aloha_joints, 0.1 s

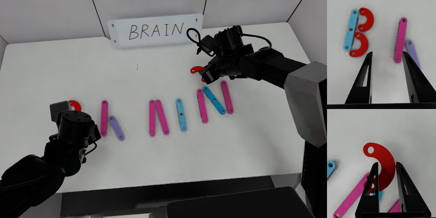R joints 21 127 -94 22 9 -13, 466 -132 83, 46 39 -80, 65 -76 0, 23. L joints -27 82 -39 7 27 -30, 286 268 129, 73 12 -67, 16 -99 1, 40. Camera 61 52 712, 40 -4 -91, -10 -99 0
[-0.471, 1.439, -0.685, 0.117, 0.472, -0.518, 0.39, 0.364, 2.210, -1.638, 0.383, 0.151, -0.224, 0.22]

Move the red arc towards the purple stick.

[-0.471, 1.439, -0.685, 0.117, 0.472, -0.518, 0.39, 0.543, 2.187, -1.556, 0.300, 0.027, -0.059, 0.09]
